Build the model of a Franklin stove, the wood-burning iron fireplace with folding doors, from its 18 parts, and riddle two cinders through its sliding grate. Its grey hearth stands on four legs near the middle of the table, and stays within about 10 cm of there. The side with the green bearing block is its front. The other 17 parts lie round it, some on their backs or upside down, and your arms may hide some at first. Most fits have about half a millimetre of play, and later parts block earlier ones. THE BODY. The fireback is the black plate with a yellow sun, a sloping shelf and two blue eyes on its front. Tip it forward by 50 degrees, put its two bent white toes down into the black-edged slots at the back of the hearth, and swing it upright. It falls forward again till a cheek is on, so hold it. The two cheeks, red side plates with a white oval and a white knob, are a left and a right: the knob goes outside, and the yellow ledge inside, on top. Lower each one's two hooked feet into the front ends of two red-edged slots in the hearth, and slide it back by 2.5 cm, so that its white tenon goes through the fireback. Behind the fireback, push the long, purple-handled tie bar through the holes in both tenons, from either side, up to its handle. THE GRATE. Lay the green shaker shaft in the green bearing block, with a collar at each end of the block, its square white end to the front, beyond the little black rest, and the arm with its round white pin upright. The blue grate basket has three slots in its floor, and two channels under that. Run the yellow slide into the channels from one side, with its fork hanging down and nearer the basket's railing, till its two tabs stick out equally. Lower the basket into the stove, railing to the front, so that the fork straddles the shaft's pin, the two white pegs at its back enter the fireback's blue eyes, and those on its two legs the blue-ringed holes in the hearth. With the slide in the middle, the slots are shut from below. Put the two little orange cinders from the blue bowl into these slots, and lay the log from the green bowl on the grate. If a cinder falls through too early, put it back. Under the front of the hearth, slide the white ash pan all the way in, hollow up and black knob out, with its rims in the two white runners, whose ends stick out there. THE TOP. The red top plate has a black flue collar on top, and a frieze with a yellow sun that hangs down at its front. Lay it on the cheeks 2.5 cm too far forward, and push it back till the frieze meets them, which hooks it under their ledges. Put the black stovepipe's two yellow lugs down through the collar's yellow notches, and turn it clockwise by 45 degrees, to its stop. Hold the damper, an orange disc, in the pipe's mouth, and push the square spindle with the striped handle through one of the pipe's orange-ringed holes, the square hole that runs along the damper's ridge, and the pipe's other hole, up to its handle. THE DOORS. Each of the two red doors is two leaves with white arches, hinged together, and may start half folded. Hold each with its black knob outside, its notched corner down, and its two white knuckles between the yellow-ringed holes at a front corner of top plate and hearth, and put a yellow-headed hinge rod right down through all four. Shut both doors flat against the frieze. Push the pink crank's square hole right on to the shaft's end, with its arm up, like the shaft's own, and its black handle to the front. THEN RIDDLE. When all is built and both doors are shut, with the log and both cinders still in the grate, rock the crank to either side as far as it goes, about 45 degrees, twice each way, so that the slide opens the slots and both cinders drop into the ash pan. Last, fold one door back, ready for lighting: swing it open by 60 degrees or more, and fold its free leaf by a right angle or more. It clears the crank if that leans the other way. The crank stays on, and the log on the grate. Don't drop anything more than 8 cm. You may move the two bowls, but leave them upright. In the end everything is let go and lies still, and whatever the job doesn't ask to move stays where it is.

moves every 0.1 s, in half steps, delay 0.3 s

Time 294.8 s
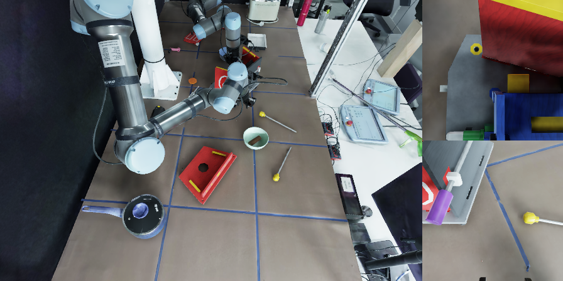C555 R542712455522592532589495455044 L533720535509599504576496435009

R523524460490510505500
R523526460490510505500
R523526460490510505500
R523526460490510505500
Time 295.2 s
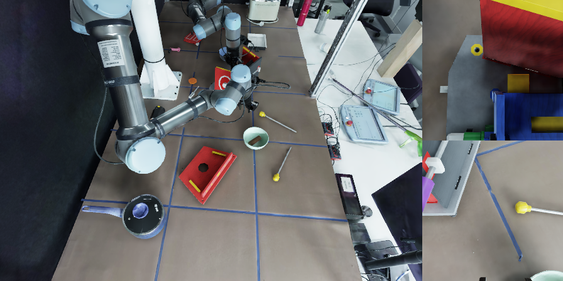C555 R544714450521594527588495452044 L533721536509599505576496435009

R523524460490512505500
R523524460490512505500
R523524460491512507500
R523524460491514507500
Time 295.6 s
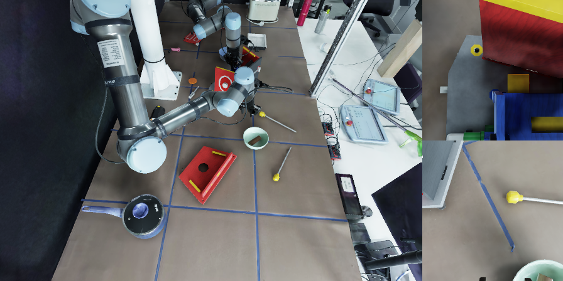C555 R547717445520595523586495449044 L533721536509599504576496435009

R525524460489514507500
R525526460489516509500
R525526460489516509500
R525526460491516509500
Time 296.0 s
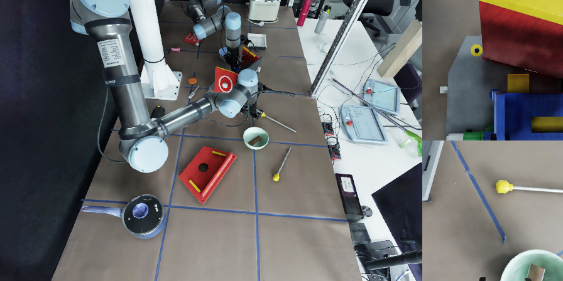C555 R550720441518597518583495445044 L533721536509599504576496435009

R523524462491518509500
R523524464491518509500
R521522468491518509500
R520520470493516509500
